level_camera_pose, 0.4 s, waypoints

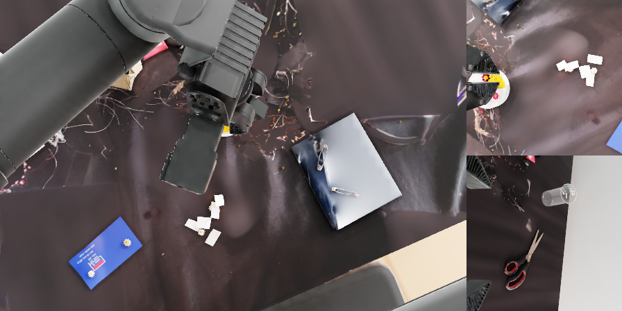R 290 635 309, -47 59 65, 82 2 58, 108. L -5 798 219, 1 100 1, -94 1 35, 12. Camera 850, 0 98 21, 100 0 0
R573659327453559565582502558108 L499700305501600501406501535012

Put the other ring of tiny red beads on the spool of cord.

L500701311501600500404501529008
